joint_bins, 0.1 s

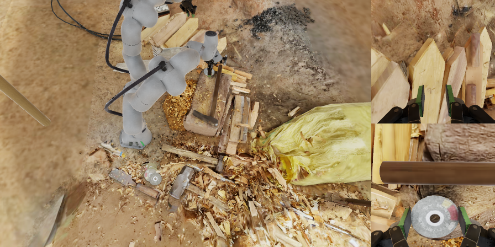R joints 4 33 43 -101 -32 122 72, 512 224 152, 8 -5 -100, -21 -98 4, 77. L joints 20 6 34 -114 -20 131 10, 405 674 282, 29 7 -95, 81 -56 21, 37. Camera 260 -875 1524, 3 45 -89, 100 -7 0

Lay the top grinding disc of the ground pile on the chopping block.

128 128 128 128 128 128 127 193 128 128 128 128 128 128 128 106
